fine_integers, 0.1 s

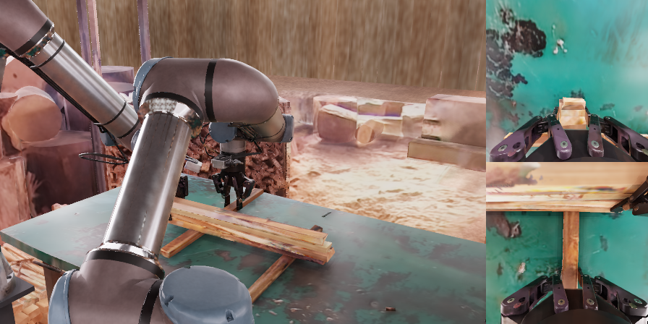R 680 125 22, 0 0 -100, -6 100 0, 37. L 507 206 36, 1 -16 -99, 100 7 0, 55. Camera -405 -634 570, 79 53 -30, 55 -83 0
68040,12534,2236,1008,-31351,3,3734,50667,20618,3584,20588,22055,-1635,5519

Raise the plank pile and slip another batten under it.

68054,12530,2240,1010,-31349,7,0,50544,20663,3195,20508,21953,-1716,1441
